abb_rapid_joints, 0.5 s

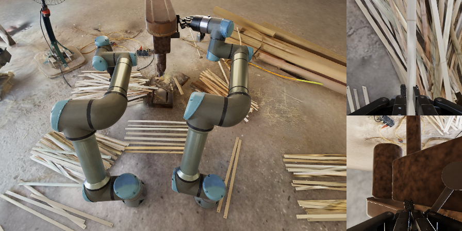R joints 77 -62 62 -155 -30 -21, 816 -24 578, 63 75 -21, -76 65 1, 0. L joints 94 -64 72 -97 -92 103, 658 377 222, -1 -3 -100, 99 -14 0, 13. Camera -167 9 1072, 55 -2 -83, 1 -100 3
T_ROB_R: MoveAbsJ [77.1,-62.1,61.8,-155.5,-29.9,-20.7], vmax, fine, tool0;
T_ROB_R: g_MoveTo 0.3;
T_ROB_L: MoveAbsJ [93.7,-64.3,72.1,-97.3,-92.1,102.7], vmax, fine, tool0;
T_ROB_L: g_MoveTo 13.3;

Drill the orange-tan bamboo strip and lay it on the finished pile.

T_ROB_R: g_MoveTo 0.0;
T_ROB_L: MoveAbsJ [105.7,-39.4,47.2,-95.8,-97.0,107.0], vmax, fine, tool0;
T_ROB_L: g_MoveTo 0.0;
